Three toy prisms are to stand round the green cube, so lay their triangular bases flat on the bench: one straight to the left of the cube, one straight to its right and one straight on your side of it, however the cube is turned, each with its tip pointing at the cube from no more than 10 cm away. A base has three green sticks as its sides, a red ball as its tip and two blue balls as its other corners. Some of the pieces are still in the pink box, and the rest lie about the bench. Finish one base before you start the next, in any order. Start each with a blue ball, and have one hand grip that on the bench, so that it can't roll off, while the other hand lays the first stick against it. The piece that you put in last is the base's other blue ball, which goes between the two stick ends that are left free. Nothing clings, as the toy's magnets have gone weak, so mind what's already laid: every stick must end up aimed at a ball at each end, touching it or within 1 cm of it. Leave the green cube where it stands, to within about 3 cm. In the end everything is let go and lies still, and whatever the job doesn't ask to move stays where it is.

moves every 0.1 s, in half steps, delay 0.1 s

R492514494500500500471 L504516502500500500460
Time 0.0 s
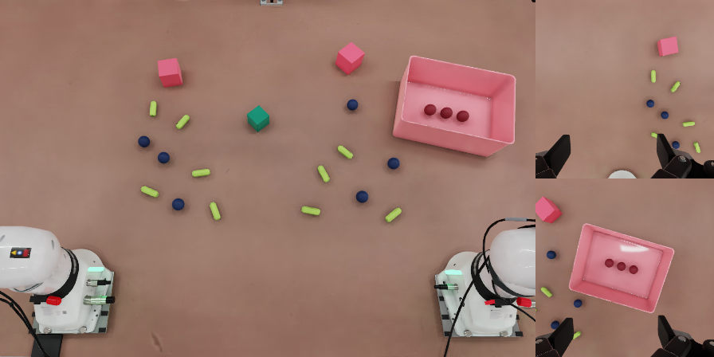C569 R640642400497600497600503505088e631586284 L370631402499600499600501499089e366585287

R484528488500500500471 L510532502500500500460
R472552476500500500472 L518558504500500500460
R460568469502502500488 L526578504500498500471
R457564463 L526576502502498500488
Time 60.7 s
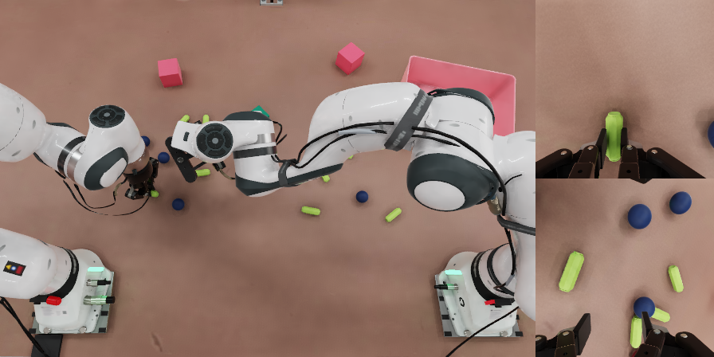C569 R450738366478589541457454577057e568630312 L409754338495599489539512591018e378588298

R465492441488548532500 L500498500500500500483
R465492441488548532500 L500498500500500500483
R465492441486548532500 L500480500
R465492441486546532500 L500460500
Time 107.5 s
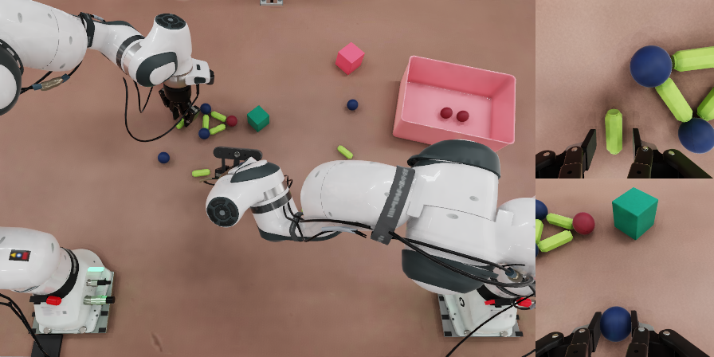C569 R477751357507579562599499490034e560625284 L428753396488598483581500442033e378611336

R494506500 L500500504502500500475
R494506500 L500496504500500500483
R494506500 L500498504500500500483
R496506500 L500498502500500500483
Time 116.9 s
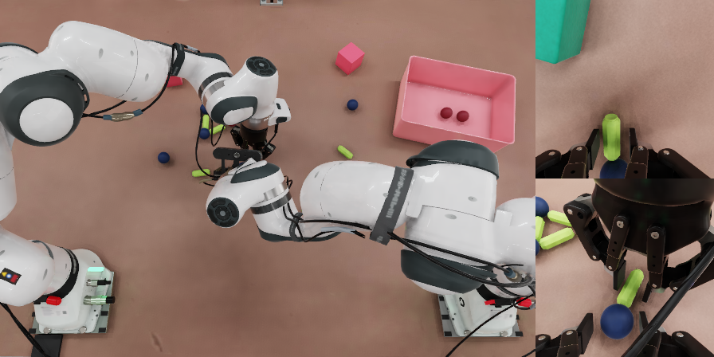C569 R476752357506579561600500491055e560626284 L482754365490598483586500448035e402618333

R500484504
R500464504 L500482500
R500448504 L500462500
R506426480498500498500 L504434520500504498500
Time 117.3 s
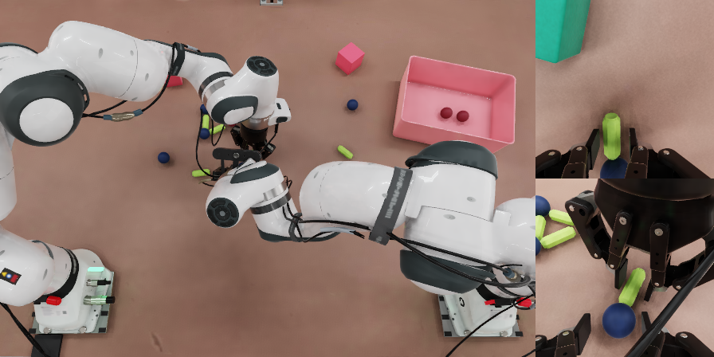C569 R476752357505579561600500491057e560626284 L482754365490598483586500448035e402618333

R513406458496498494500 L507408538500510496500
R547408455492492490500 L484414532502520494500
R583416461488488484500 L464430517504526492500
R616430472486486482500 L446452497504532492500
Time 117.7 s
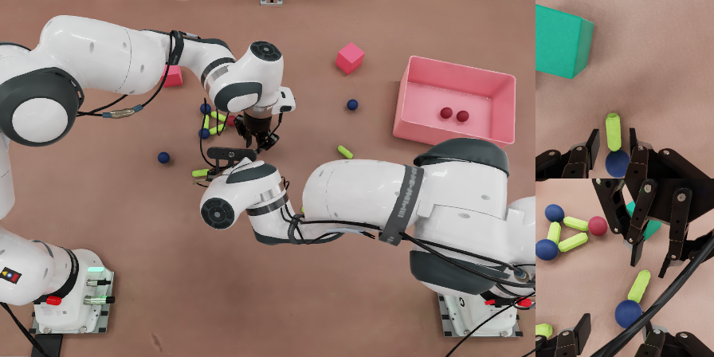C569 R474744353504580560600500493057e562621283 L485745369490598483583498444035e401616332

R608446482486490484500 L446470487502526494500
R610454488486488486500 L438480477504526492507
R610458492484486488500 L436484475506528490507
R618462494482484488500 L430486471508534490507
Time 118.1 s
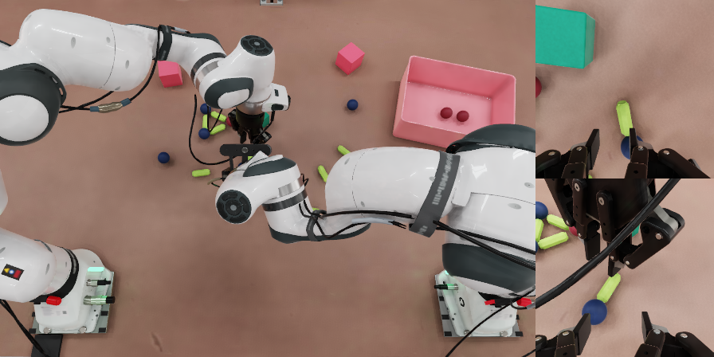C569 R486739352507582557600493497057e570612283 L480741368491598484574496433038e396612330

R598464494486486490500 L436486475508526492500
R600462494486484490500 L432484475510528492500
R602460492486482490500 L430484475510530492500
R612458494484480488500 L424484473510534492500
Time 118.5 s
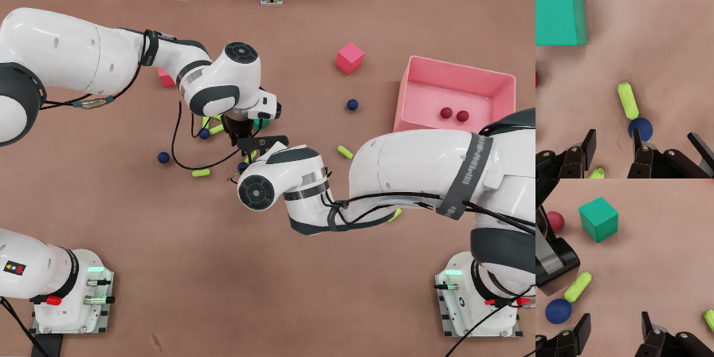C569 R498738352509585552599488503057e577605285 L474741365493599486564494424042e392607327

R596460495486484492500 L432486479510528494500
R598458496486484492500 L430484479512528494500
R602460496486482492500 L430484477512530494500
R610460496484480490500 L424486473512534492500
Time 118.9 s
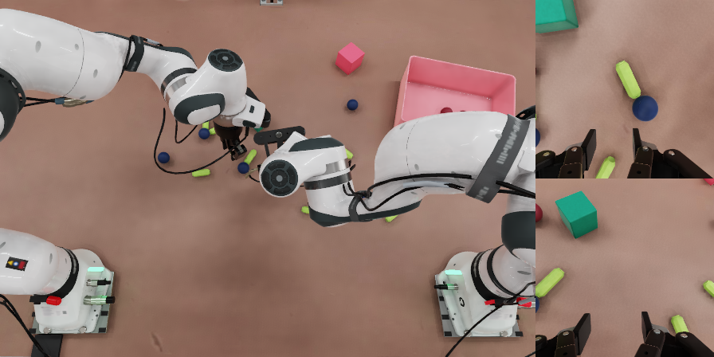C569 R510735354510588547598484511057e585600287 L467740362495599488553493415042e388602323

R594464493486484492500 L432486479512528494500
R596462495486484494500 L428486477512528494500
R598462494486484494500 L428486475512530494500
R608462496484482492500 L424488471512534494500
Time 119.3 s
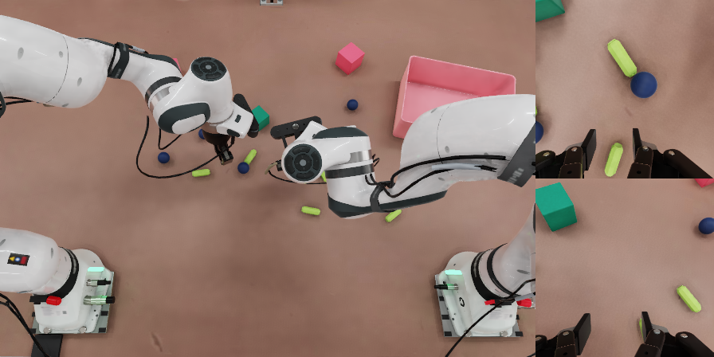C569 R521733356511590543596480518057e593595288 L461740359497600491540493408042e384598319

R590466495486484494500 L432488477512526496500
R594464497486484496500 L432492479512524498500
R598464498484482496500 L434494481512524498500
R608464502484480494500 L434498479512526496500
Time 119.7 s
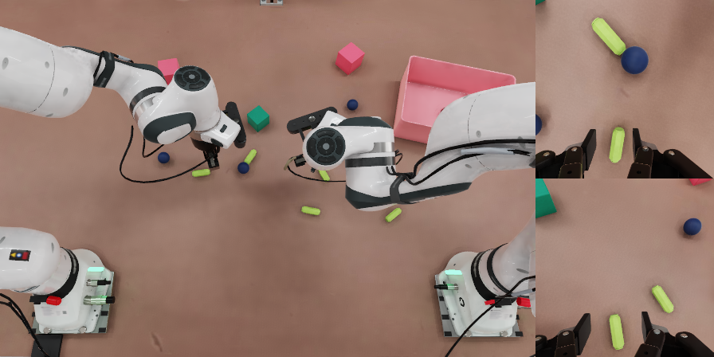C569 R533731358512592538594477526057e601592289 L455740356498600494526495404042e381595313

R590466501486484496500 L442496483510520496500
R592464501486484496500 L446504487510516498500
R594464501486482496500 L454508493510512498500
R602464504484480496500 L460516493510510498500
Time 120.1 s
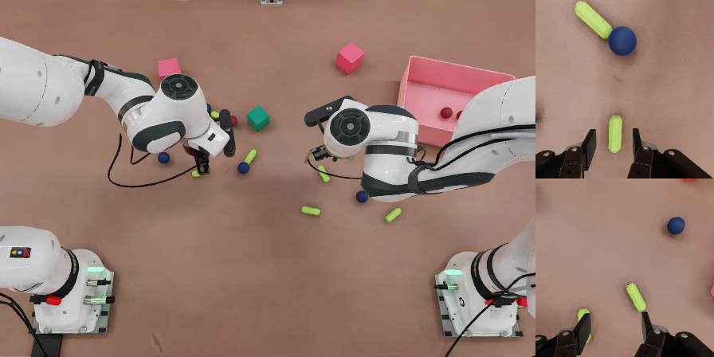C569 R544729361513594533591476534057e609589289 L450742353500600495517495402042e380593310

R588468501488484498500 L464512497510508500500
R590468501486484498500 L466508503510508500500
R592468501486482496500 L472502504510506500500
R600466504484480496500 L476498506510506500500
